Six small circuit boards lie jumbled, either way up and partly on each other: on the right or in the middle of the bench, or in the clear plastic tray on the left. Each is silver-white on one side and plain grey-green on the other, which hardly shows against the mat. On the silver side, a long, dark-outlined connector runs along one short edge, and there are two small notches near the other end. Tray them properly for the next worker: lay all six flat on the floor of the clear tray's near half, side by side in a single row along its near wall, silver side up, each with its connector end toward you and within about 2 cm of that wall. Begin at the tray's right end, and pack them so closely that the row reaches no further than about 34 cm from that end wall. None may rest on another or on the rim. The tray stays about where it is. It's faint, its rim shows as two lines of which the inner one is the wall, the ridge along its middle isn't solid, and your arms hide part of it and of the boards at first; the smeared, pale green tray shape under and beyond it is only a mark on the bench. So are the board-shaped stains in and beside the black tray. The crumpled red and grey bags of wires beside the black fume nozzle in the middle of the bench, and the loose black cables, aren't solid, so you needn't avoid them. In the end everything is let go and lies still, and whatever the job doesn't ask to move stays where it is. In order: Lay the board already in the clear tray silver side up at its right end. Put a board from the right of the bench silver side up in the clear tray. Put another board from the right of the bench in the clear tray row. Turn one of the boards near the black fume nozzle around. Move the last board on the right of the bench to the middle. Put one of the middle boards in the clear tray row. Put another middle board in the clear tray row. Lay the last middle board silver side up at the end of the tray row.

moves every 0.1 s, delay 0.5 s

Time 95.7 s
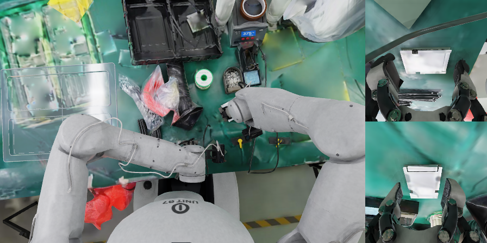C588 R543743269498600500411498455071e574609248 L503743224497600501503501400090e434646243

R501500500500500500460 L500500498500500500460
R501500500500500500460 L500500498499501500460
hold
hold
hold
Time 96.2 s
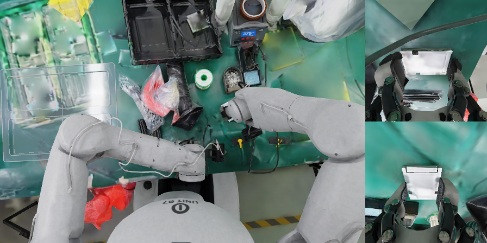C588 R543744269498600500411498455051e574610248 L503744225498600501504501400070e434646243

hold
R501492500 L500489499
R501484500 L500477499
R499476500500502500490 L494471501
R499473499500504500490 L487470502
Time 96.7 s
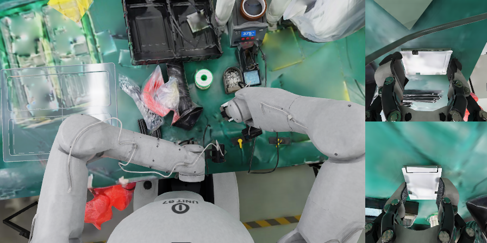C588 R543744269497600500411498455051e575608248 L503744224498600501503501400070e433645243

R498476492501507500490 L477477502
R498480486501510500490 L472484502
R497486479500511501490 L467491501501499501490
R497489478501511501490 L466494501e472483500
R497492475500511501490 L465496501e470484498
R496494475500512501490 L464497502
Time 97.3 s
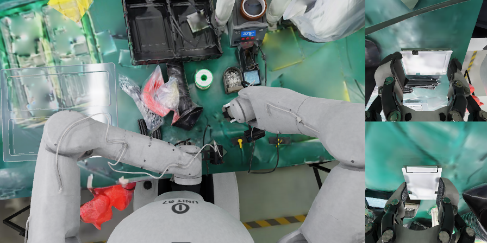C588 R544734267499600500408499460051e578602246 L497732224498600500503500400070e427639244

R496497475500512501490 L465499500
R496498474500511501490 L465499500
R496499473500511501490 L465499501
R494500473500511501490 L465499502
R490500473499511501490 L465499502500499500490e464491480
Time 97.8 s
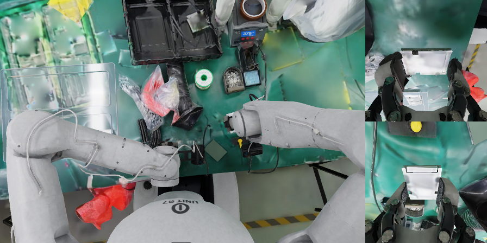C588 R545730256499600500402499479051e585599242 L482729224497600501504501400070e413633243

R488500474499511501490 L465499503e464492477
R484500477500511501490e496510505 L465499502
R481500478499511501490e489508509 L466499503
R478499483500510500490 L466499504
R476500486500510500490 L465499504
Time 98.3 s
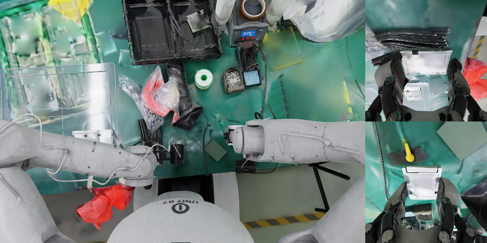C588 R544729244499600501400499500051e592603240 L465729225497600501504501400070e397627237

R473500488500510501490 L465499505
R472500490500511501490 L466499506e474493466
R471500492499511501490 L466499507500498500490e476495464
R471500495500510501490 L466500506
R472500498501510500490 L466500507
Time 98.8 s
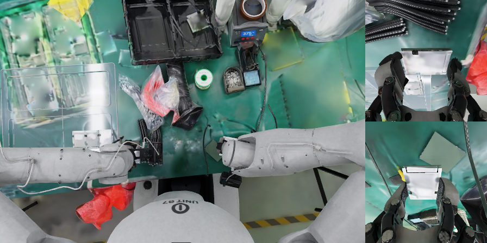C588 R536729232499600501403499524051e589610242 L445729226498600501504501400070e381621222

R472500497500510500490 L466499508
R471500498500511501490 L465499508
R471500499500511501490 L465499508
R471501498500511501490 L465500508
R471502498500511501490 L466500509
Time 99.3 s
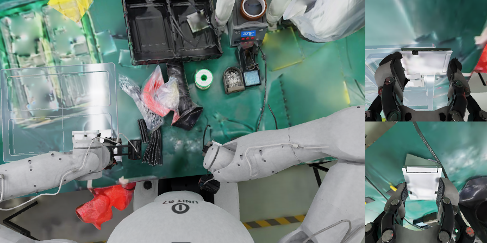C588 R525729229499600502409498542051e582617246 L430729228498600500505500400070e371617207

R472504497500510500490 L465499508
R472505498500510500490 L465499508
R478509498500506501490e486520500 L465500508
R484512498e490519499 L466500509501498501490
R491508498 L466500509
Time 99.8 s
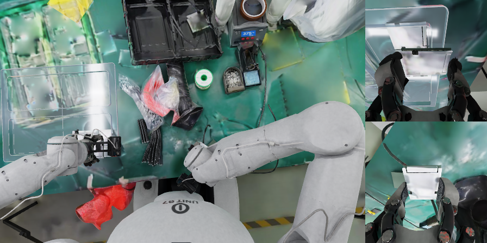C588 R512730227499600502420498561051e571623249 L412729231498600500505500400070e366615192

R495502499 L467500509
R498499500 L478500506
R498499500 L482501505
R498499500 L482502505
R498499500 L480502505
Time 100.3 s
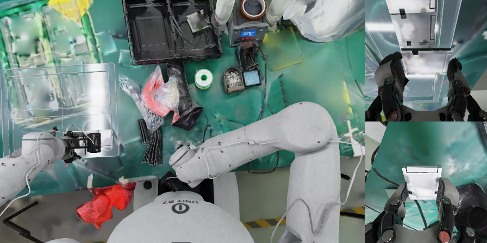C588 R502734226499600502428498569051e564630250 L395729233498600500506500400070e364615182

R498499500 L486501504
R498499500 L490503503
L492505502
L493506501
L495505500
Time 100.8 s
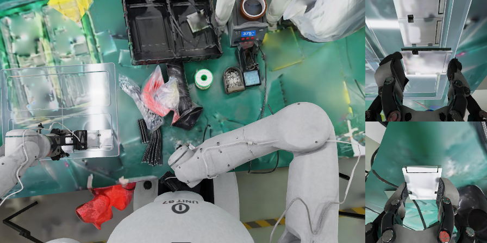C588 R502735226499600502428498569051e563631250 L384730235497600501507501400070e364615179

L496504501
L496505501
L495505501
L496504500
L498502500
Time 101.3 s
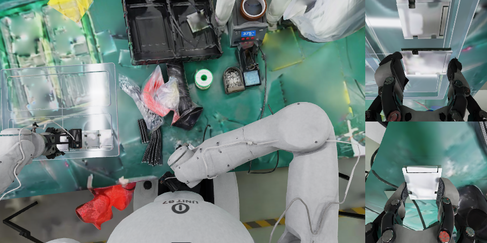C588 R501734226499600502428497569051e563631250 L379731236497600501507501400070e364615180

hold
hold
hold
R500502500 L500503500
R500505500 L499505500
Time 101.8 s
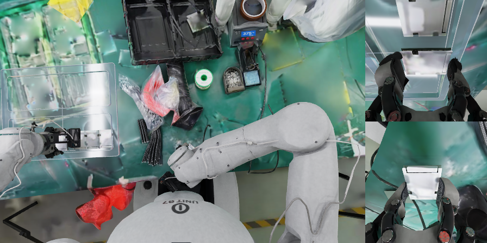C588 R501734226499600502428497569051e563631250 L377733237497600501507501400070e364615182

R501506500 L499506499
R501506499499499499490 L499505500
R501506499 L499505500
R501506499 L499505500
R502507499500499500490 L499506499
R501506500 L500505499
R501506499 L500505499
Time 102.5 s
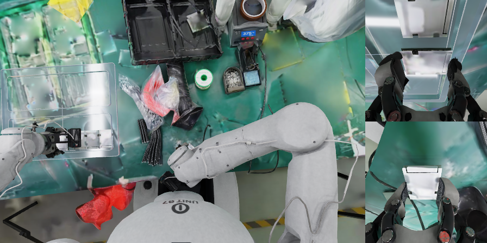C588 R501736226499600502427497569051e562632249 L377735237497600501507501400070e364615183

R501506499 L500506500
R502507499 L500506500
R501506499 L500505499
R501505499 L500504499
R501505499 L500504499
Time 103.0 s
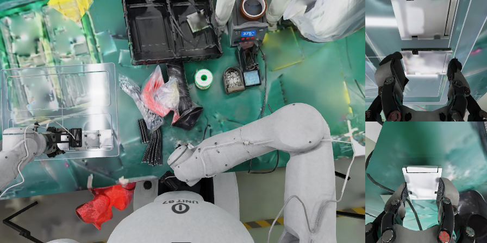C588 R501738226499600503427497568051e561634249 L376738237497600501507501400070e365615186

R501505500 L500504500
R501504499 L500503499
R501504499 L502503499
R501504499 L504503499
R501504500 L504503499
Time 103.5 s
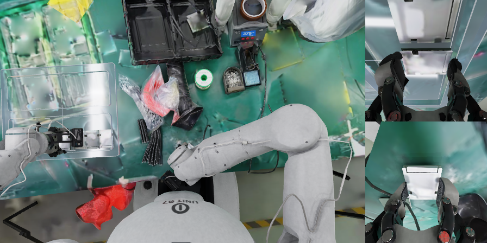C588 R501741226499600502426497568051e561635249 L376740237497600501507501400070e365615188

R501503500 L505503499
R502502499499500500518 L504502499500500499514
R501501499499500500518 L502500499500500499507
R502501500500500500515 L500500499500500500505
R502501500
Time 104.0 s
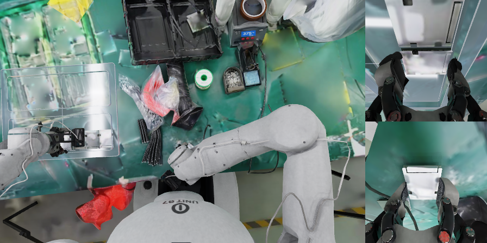C588 R501742226499600502426497568051e561636249 L377742237497600501507501400070e365616190

R502501500
R502501500
R502501500
R502501500
R502501500
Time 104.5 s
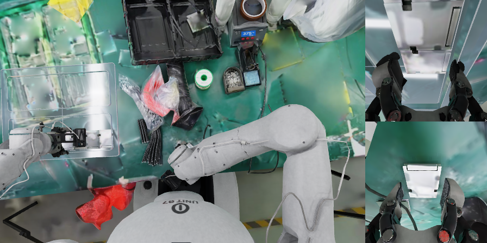C588 R501743226498600502426497567067e561636249 L378742237498600501507501400077e365616190

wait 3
R500492500 L500488500
R500483500 L500476500
R501477501498496501500 L511471502501502500500
R503476501497493502500 L520472502501504499500
R508480502495490502500 L530480499501506498514
R511485501494488503500 L532487498501506499514
R514490503494488503500e525490496 L536492495500507499509
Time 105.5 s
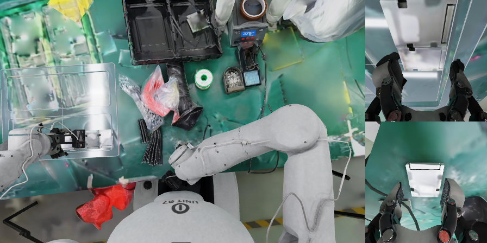C588 R501740225499600502426498568068e562634249 L378738235497600500507500400077e365615187

R517493501493488503500e525493495 L536495495500508500500
R516494501493489503500 L537497494500508500500
R518495501494488503500 L537499492500507499500
R518496500494488503500 L536500492500507499500
R518497500493488503500e510484497 L536501491499507500500
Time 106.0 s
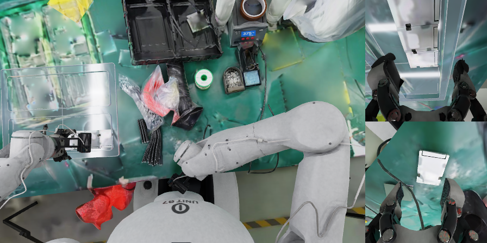C588 R505732225496600492416501554068e569627249 L389730234497600501499501400089e364615181

R517498500493488503500e504481499 L536501491499508500500
R521498504495488501500 L536500492499508499500e506508522
R520499502494488502500 L536500491499507499500e507510522
R518499501494488503500 L537501491500507499500
R519500501494488502500e488476503 L537501491499508500500
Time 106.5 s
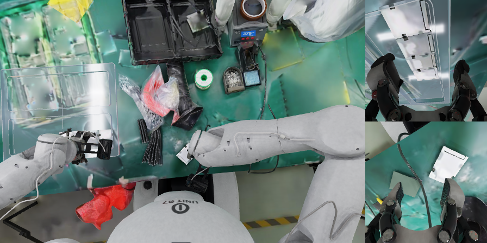C588 R513730224494597477405501532068e580624247 L407728232497600502487502401090e365615188

R519500502494488502500e480471506 L536500492499508500500
R522500506499487501500 L536500493500508499500
R521500504503488501500 L536500492500507499500
R519499501505487502500 L536500493500507500500e519517526
R518498501506487502500e498481498 L537500493500508500500e520519525
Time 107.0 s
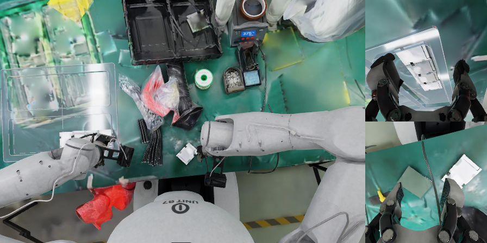C588 R522729224495593463400499509068e583618246 L425729229497600502475501403090e368618201

R518498501507488502500e498481497 L538501492499508499500
R519498503508487502500 L537500493499507499500
R519498503507487502500 L536501496500507499500
R518499503507488502500 L536501497500507499500
R518499504507488502500 L536501497500507500500
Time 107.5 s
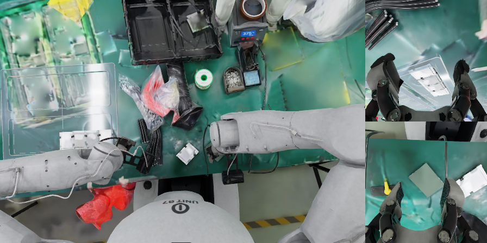C588 R531730225500593464401495486068e579608246 L442729227497600502463501407090e377624217

R518498503507487502500 L536501498500507500500
R518497505508487503500 L537501498500507500500e533516516
R518497505507488503500 L537501499500507500500e534515514
R518498506507488502500 L537501498500507499500
R517498506507488502500 L536501500500507499500
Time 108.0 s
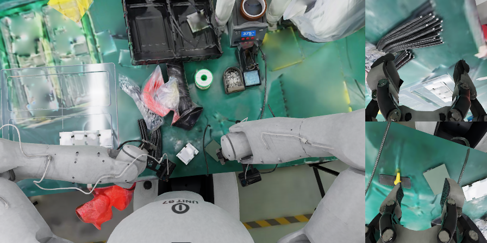C588 R541729227502598478409493460068e580600244 L462729224498600502451501413090e392632231

R517497506507488502500 L536502500500507500500
R517497507507488502500 L535503500500506500500
R511498504504493501500 L523502500500504500500e526497509
R510498504502498500500 L518502500500503500500e523494507
R510498506 L519503503501504500500
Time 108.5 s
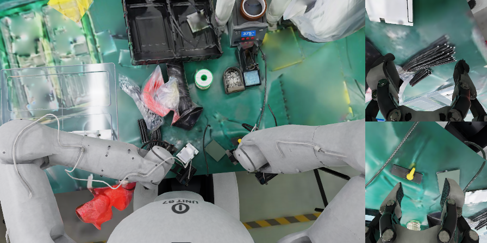C588 R549728230500600492422495438068e582594241 L480729224499600502440501420090e408638240

R511498507501499500500 L519503502501504500500
R508498506 L515503501
R504499504 L511504499500502500500
R501499502 L508505499e512496503
L507506500e512495503
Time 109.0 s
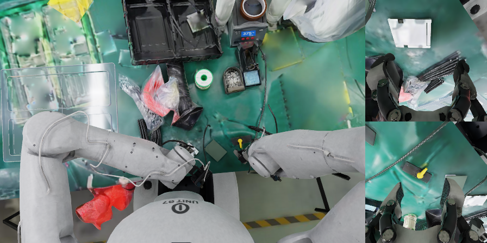C588 R554727232499600498429497429068e583590239 L492730224499600502435501424090e421639244

L506505503
L505504502
L505504500
L505504499499501500500
L505504500
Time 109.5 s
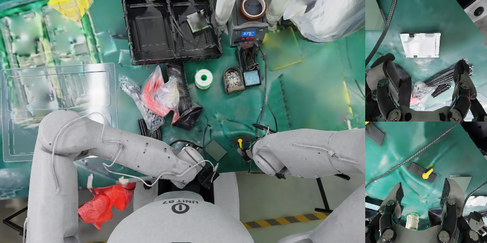C588 R557727234499600498430498429068e584589238 L498733223499600502432501427090e428639245

L503502500
hold
hold
hold
L501503499
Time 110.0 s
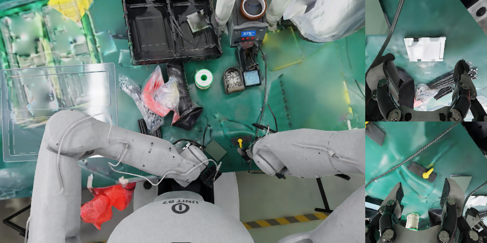C588 R557726234499600498430498429068e584588238 L500735224499600502431501427090e431640245

L500505500
L499506500500499500500
L499505500
L500505500
L500505501
L500506501500499500500
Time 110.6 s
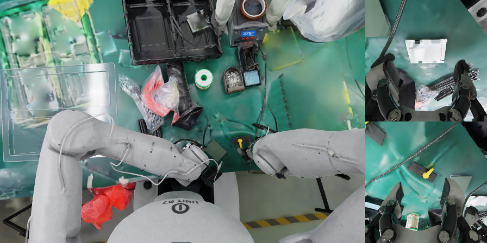C588 R557726234499600499430498429068e584588238 L500736224499600502431501428090e432640245

L500505500
L500505500
L500506500
L500506500
L500505500
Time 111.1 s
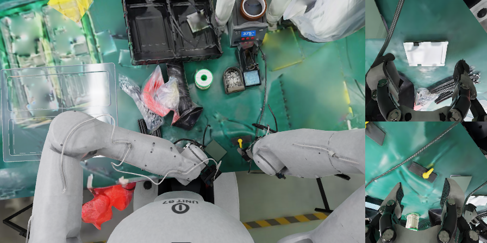C588 R557726234499600498430498429068e584588238 L500738224499600502432501427090e432641244

L501504500
L501504500
L500504500
L500504500
L500503500
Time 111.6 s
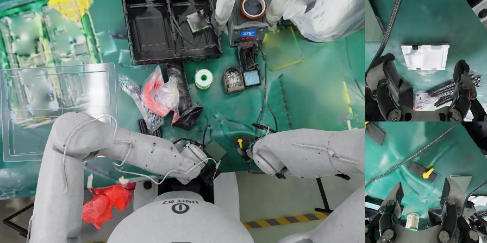C588 R557726234499600498430498429068e584588238 L500741224499600502432501427090e432643244

L500503500
L500503500
L501503500
L501502500500499500460
L500501500500499500460
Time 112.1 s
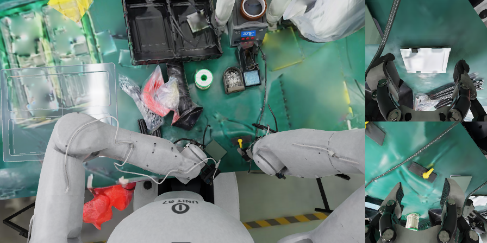C588 R557726234499600498430498429068e584588238 L500743224498600502432501427090e432644243

L500500501500500500460
L500500500500500500460
L500500500500500500460
L500500501500500500460
hold
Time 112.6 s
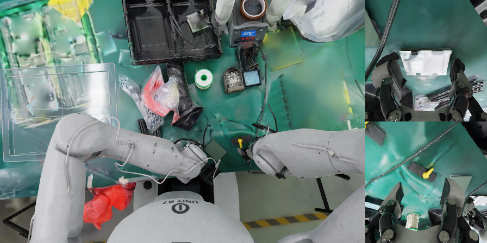C588 R557726234499600498430498429068e584588238 L500744224499600502432501426074e433644243

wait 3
R491501499 L500488500
R482503498 L500476500
R474504495 L494470502501498499490
R471504494 L487470503501496499490
R470504494 L477477502500495500490
R470504494 L471483502500495500490
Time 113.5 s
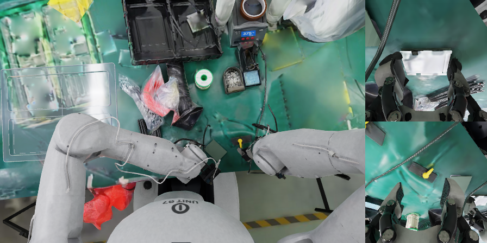C588 R556726235499600499429499429068e583589239 L500742224498600502433500426070e431643244

R470505495 L466490502501494500490
R470506495 L465494501501494500490
R471508495 L464497501500494500490
R471509495 L464498501500494500490
R476513496 L464498501500494500490
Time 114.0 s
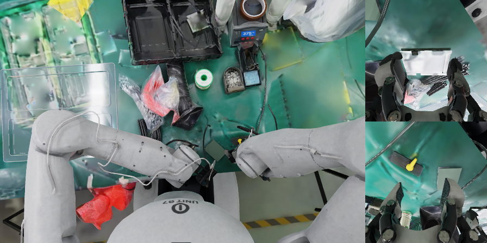C588 R543728232499600499429499429068e578595243 L491730224498600502438500422070e422637244

R482517497 L465498501500494500490
R491512498 L465499502500494500490
R496504498 L465499502500494500490
L464499502500494500490
L464499503500494500490
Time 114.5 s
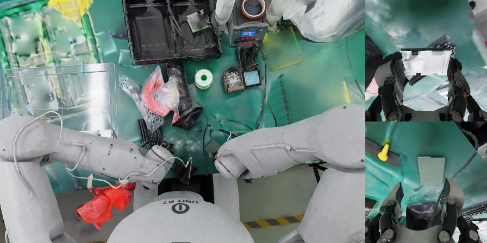C588 R531731230499600499430498429068e571602247 L475729224498600502445501416070e406632240

L464499504500494500490
L465499504500494500490e467493468
L465498504500493501490e469494465
L466499503500493500490
L466499504500494500490
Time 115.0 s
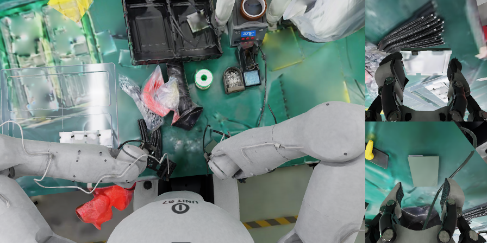C588 R527735229499600498430498429068e568606249 L457729224499600502454501411070e389627230

L465499505500494500490
L465499507500493500490
Re495497500 L464499508500493501490
Re495497500 L464499508501493501490
R502500502 L464499508501493500490e488495465
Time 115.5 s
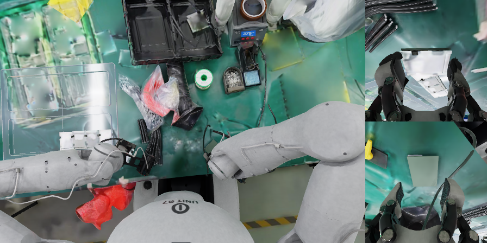C588 R527735229499600498430498429068e568606249 L439729226498600502464501407070e375622214

R502500502 L464500507500493500490
R502500502 L464500507500493500490
R502500502 L464500507500494500490
R502500502 L463499508501493501490
L464499508501493501490
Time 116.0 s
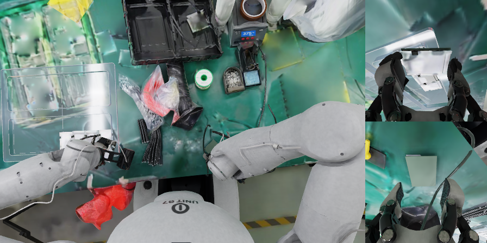C588 R527735229498600498430498429068e567606249 L420728228498600501475501403070e367617196

L465499508501494500490
L464498509501494501490
L463498508501493501490
L464499509501493500490
L463499508500493500490
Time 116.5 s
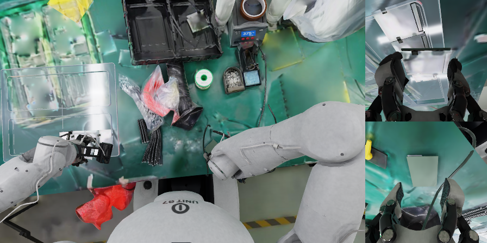C588 R527735229499600498430498429068e567606249 L404729230498600500485500401070e364616184

L463500508500494501490
L464500508501494501490
L478500505501496501490
L481501505501497501490
L481502505500497500490
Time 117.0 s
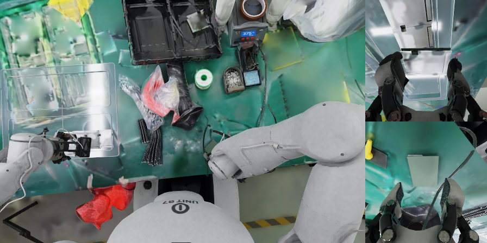C588 R527735229499600498430498429068e567606249 L384728233498600500496500400070e364614177

L480502505500496500490
L486501503
L489503502
L492505502500499501490
L493506502
